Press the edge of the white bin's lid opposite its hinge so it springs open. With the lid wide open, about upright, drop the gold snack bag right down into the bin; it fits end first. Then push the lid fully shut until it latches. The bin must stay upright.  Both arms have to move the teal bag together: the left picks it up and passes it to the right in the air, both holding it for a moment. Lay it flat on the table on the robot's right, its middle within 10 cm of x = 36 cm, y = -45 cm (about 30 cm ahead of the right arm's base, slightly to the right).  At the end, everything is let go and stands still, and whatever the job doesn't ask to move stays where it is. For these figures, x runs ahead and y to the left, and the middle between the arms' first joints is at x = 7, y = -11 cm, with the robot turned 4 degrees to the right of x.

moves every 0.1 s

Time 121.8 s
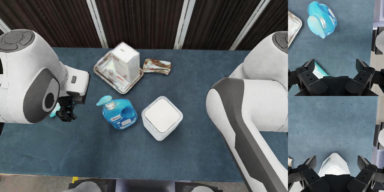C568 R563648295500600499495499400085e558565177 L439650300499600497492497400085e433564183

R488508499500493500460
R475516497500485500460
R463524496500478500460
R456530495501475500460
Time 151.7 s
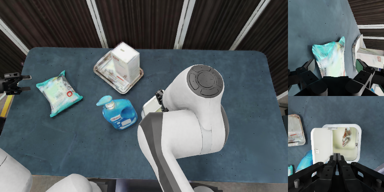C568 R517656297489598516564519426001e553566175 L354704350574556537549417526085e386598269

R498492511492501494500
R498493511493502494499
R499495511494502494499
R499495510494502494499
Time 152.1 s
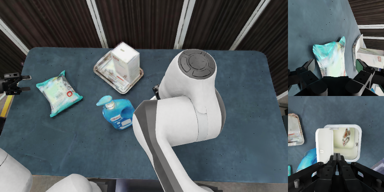C568 R515654300492599510565513426001e551563181 L354704350574556537550417526085e386598269

R499495509494501494499
R500495508495501495499
R501497507496502496499
R503499505497502496499
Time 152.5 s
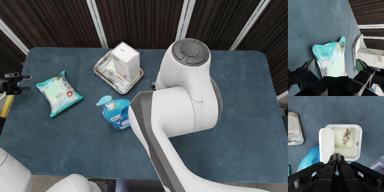C568 R514652301493600507566509426001e550562184 L354704350574556537550417526085e386598269

R504501503498502496499
R504502502498502496499
R504502502499503496499
R504501502499503497499
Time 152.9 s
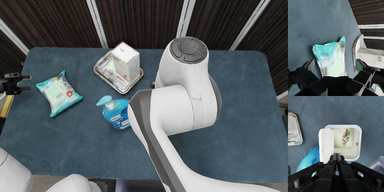C568 R514652302495600506566508425001e550562186 L354704350574556537550417526085e386598269

R503501502499502497499
R502501502
hold
hold
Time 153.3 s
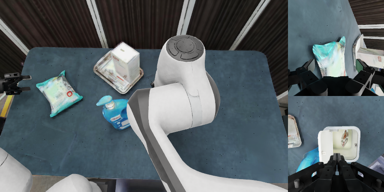C568 R515653302497600505565506424001e550561187 L354704350574556537550417526085e386598269

hold
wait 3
R491500510499500500499
R481501521498500499499
R471502532497499498499
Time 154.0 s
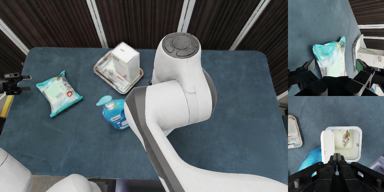C568 R513652304499600505565505424001e550560190 L354704349574556537550417526085e386598269

R474504529496499499499
R472511532496499500499
R472517533495500500499
R476517529496500500499
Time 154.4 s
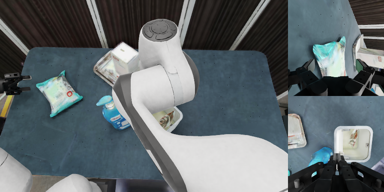C568 R507654311500600502566501425001e548558202 L354704349574556537550417526085e386598269

R481528523
R487538516
R493534510
R504528497
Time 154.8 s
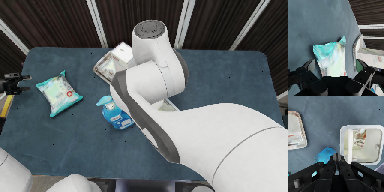C568 R502662316500600498566498425001e548557214 L354704349574556537550417526085e386598269

R515522485
R525514473
R532509465503500501499
R529504467504499501499
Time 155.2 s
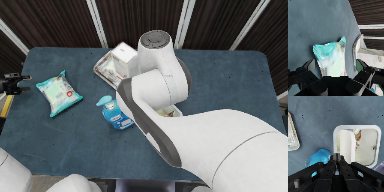C568 R508667311502600496565496424001e548557211 L354704349574556537550417526085e386598269

R530505465504499502499
R530509463504499502499
R524510469504498503499
R526514468504498503499
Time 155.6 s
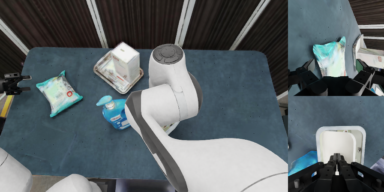C568 R515669302503600497565496424001e548558201 L354704349574556537550417526085e386598269

R527518466504498503499
R523516470504498503499
R519518474504499503499
R515519479504499504499
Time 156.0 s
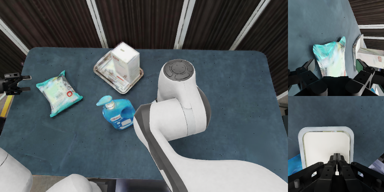C568 R521674296503600497565496424001e549559194 L354704349574556537550417526085e386598269

R510521485504498504499
R507524488503498504499
R504522491502498503499
R502519493502498503499
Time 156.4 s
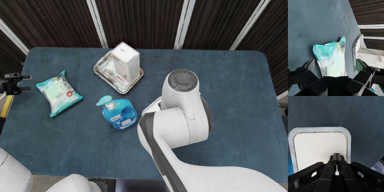C568 R523678293503600499565497424001e549560192 L354704349574556537550417526085e386598269

R500517495501498503499
R499517496501498503499
R499514496501498503499
R500512495501498503499
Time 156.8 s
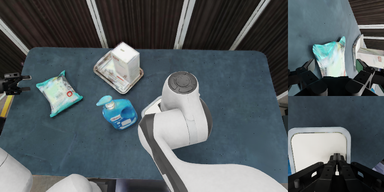C568 R523680293503600499565498424001e549559193 L354704349574556537550417526085e386598269

R500492495501499503499
R500471495501499503499
R501450493501499503499
R501433493501498503499
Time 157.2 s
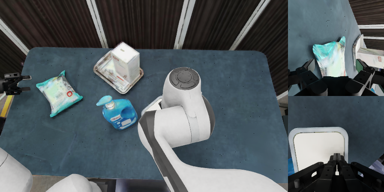C568 R524674293503600498564497423001e550560190 L354704349574556537550417526085e386598269

R500445494502498503499
R500464494503497503499
R500485494502497502499
R500497494501497502499
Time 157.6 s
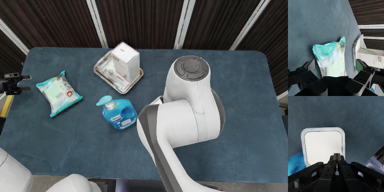C568 R524662293502600500564499423001e550563181 L354704349574556537550417526085e386598269

R500501494500497502499
R500502495500497503499
R500502495500498502499
R500501496
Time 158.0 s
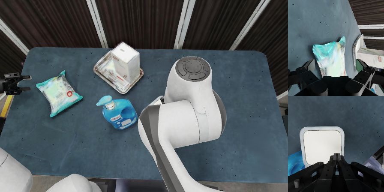C568 R524663292501600499565499424001e551563181 L354704350574556537550417526085e386598269

R499500497
R498499499
R498499500
hold
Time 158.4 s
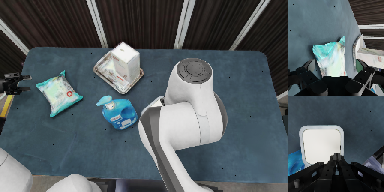C568 R524663291501600500566499425001e551564180 L354704350574556537550417526085e386598269

hold
hold
hold
hold
R500499505494505502540 L502508501
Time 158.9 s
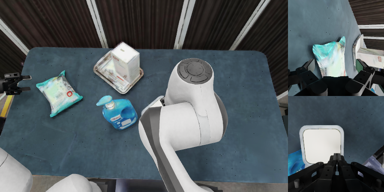C568 R524662291500600500566500424003e551563180 L354704350574556537550417526085e386598269

R500497509488510504540 L503517501
R501495513483515505540 L505524502
R500493518479518506540 L506529503
R498493521477519506540 L506527504
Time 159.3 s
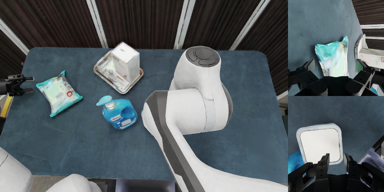C568 R525661292495599489557494418036e551561187 L356708349574556537550417526085e386599270

R496493522476520506540 L505524505
R496493522475520506540 L504519505
R496493522475520506535 L504516506
R497493522475520505526 L507512507
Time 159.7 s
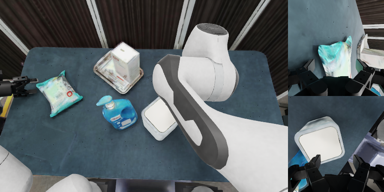C568 R525660295486595473544482412067e551558201 L358712350574556538550417526085e385601271

R497492523475520505518 L510509509
R498492523475519505509 L513508510
R498492523475519505500 L515507511
R499492523475519505500 L517505511
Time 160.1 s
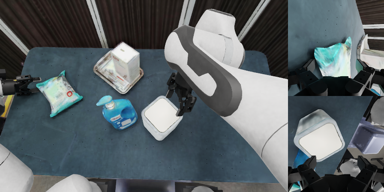C568 R524657300472585456529464411085e554557218 L361713352574556538550417526085e386601272

R500493523475519505500 L519504511
R500493523475519505500 L521503511
R501493523475519505500 L523502511
R501492523475519505500 L516499507501499498483
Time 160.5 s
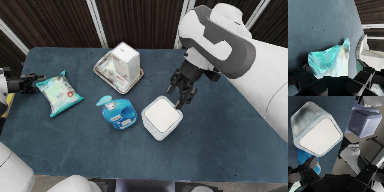C568 R523655304459574447518450416085e557558229 L365714355574556538550417525085e388600273

R502492522475519505500 L509496503501499496483
R503492522475519504500 L503494499504499492470
R503493522475518504500 L498491497506500488479
R504493522475518505500 L496490497509500483468
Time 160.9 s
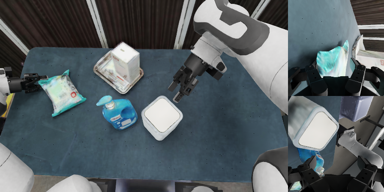C568 R523653308445560442507434425085e561561239 L368712356576552540546415524061e388600273

R504493522475517505500 L494492498510500479474
R504493522475517505500 L494496501511501479472
R505493522475517505500 L494499503511501479481
R505493522475517505500 L495501505509502483476
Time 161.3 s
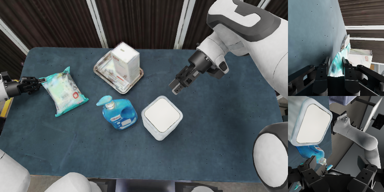C568 R522650314429542443499419441085e566564247 L368709354584532545528405515023e381606270

R505493521474517505500 L496502506507502486485
R506493520474517505500 L496501506505502491477
R506493520474516505500 L496499506503502494486
R506494520475516506500 L496497505502502496489
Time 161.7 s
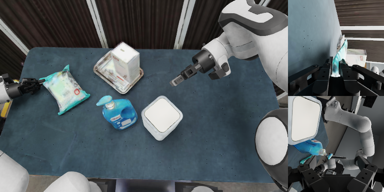C568 R522648319417526450495408460085e569567252 L367710355585524546521403512011e377611269

R506494519475516506500 L496496504502502497489
R506495517478514505500 L496490503502502497489
R506497512480511504500 L497487502501502496490
R505498508483508504500 L497484501501502496490
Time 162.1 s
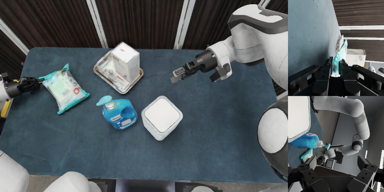C568 R523646324410515459496403475085e571569254 L367709355586524546521403511011e377611269

R504498505486506503500 L497483500501501497490
R504498504488505503500 L497482500500501497490
R504499502490504502500 L498484500500501497490
R505498504488505503500 L499487499499501496490
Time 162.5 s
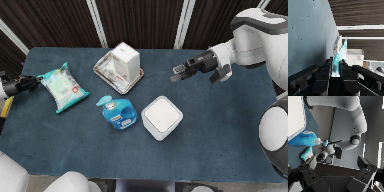C568 R523645325407509464497401483085e572569255 L367706356586523546522403509011e378610269

R505498506485507503500 L500490498499501496490
R506497507483509504500 L500493497498501496490
R506499505486508503500 L500494497498501496490
R506501503489505502500 L500494497498501496490
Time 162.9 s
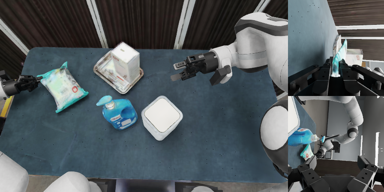C568 R523644328404503471499400494085e573569254 L367704356586522545520403509011e378609269

R505502500492502501500 L499495498499501497490
R504501500494501501500 L498497499
R503501500495500501500 L498498500
R503501500495500500500 L498500501
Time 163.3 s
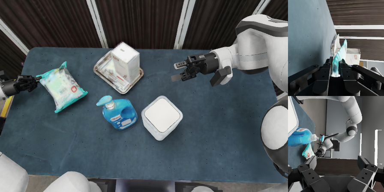C568 R523644328404502472499400496085e573569254 L367703355587521545518402510010e377609268

R503501500496500500500
R503501500497500501500 L500502501
R502501500 L500503501
L501503500
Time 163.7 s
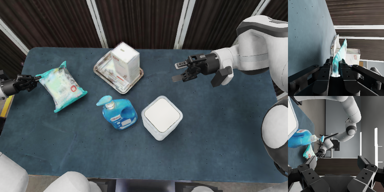C568 R524645328404501473500400500085e574569255 L366703355587521545518402510010e377609268

L501503500
L501503500
L501503500
L501503500
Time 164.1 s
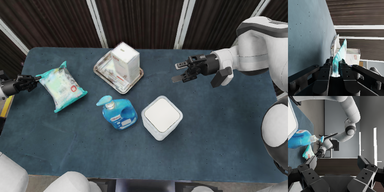C568 R524645327404500473500400500085e574570255 L366703355587521545518402510010e377610269

hold
hold
hold
hold
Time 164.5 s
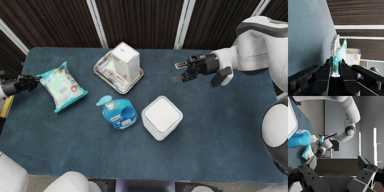C568 R524645328404500472500400500085e574570255 L367703356587521545518402510010e377610269

hold
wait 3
L504480500
L508459500499501500490
L523445502497503499490
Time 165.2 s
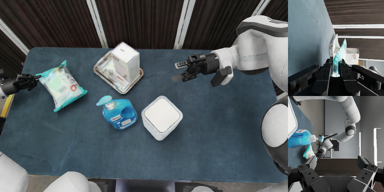C568 R524644328404500472500400500085e574570255 L367700356588520544518402509010e378608269

L537436503495504499490
L551436502493505499490
L560439501493505499490
L563442499492505499490
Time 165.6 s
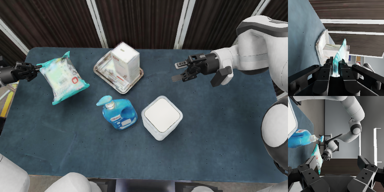C568 R524644328404500472500400500085e574570255 L379682360591520537517402511010e385597268

L562444497492504499490
L561445495492504499490
L559446495492504499491
L559446495492504499491
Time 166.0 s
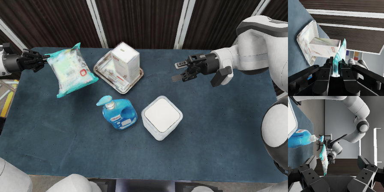C568 R524644328404500472500400500085e574570255 L395666362594520529516403516009e394586266

L559447495492504499491
L555455489492504499491
L552463482492505499491
L545471478492504498491
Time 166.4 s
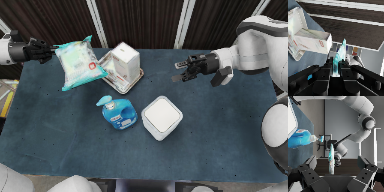C568 R524644328404500472500400500085e574570255 L411653362596520521516403521009e402578263

L544480473493503498491
L544486470494502499491
L546489468494502499491
L548491466496500500491
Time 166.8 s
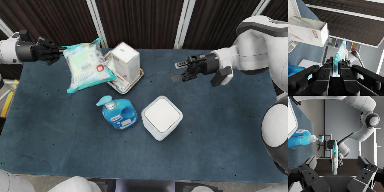C568 R524644328404500472500400500085e574570255 L422649357597519515515404524009e408573259

L550492466497499501491
L550494467498498502491
L550495469499496502491
L550495471500495502491
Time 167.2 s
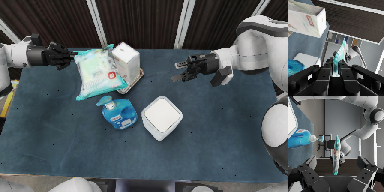C568 R524644328404500472500400500085e574570255 L433648349598519511515405527009e413568254

L549496472500495502491
L549497471501494502491
L549497471501494502491
L546497472501494502491
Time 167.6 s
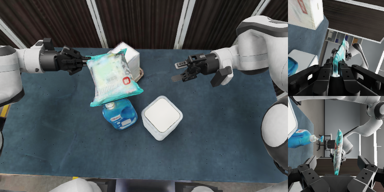C568 R524644328404500472500400500085e574570255 L447646343598518511515405527009e420563247

L535498477501494502491
L529499480501495502491
L524500483501494502491
L522501485502495502491
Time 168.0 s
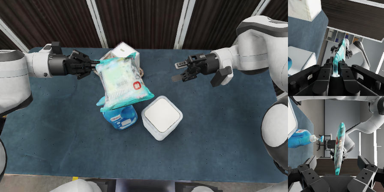C568 R524644328404500472500400500085e574570255 L457645337598519511515405528009e425560241

L521501487502495502491
L519501488502495502491
L516501490501495502491
L514501491501495502491
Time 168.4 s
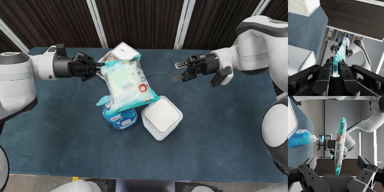C568 R524645328404500472500400500085e574570255 L461645335598519510515405527009e427559238

L513502492501495502491
L513502492501495502491
L512502492501495502491
L510502493501495502491
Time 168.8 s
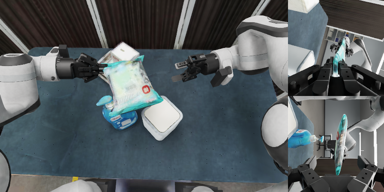C568 R524645328404500472500400500085e574570255 L464645333598519510515405527009e429559237

L507502495501495502491
L505502496501495502491
L504503497501495501491
L504503497501495501491
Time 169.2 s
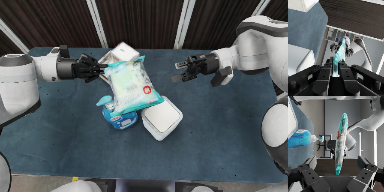C568 R524645328404500472500400500085e574570255 L464644333598519511515405527008e429559236

L504503497501495501491
L503502496501496502491
L503501496501497501492
L501499497
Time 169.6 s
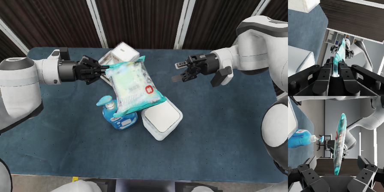C568 R524645328404500472500400500085e574570255 L465645332597520515515405527008e431558234

hold
hold
L499501502
L499501502
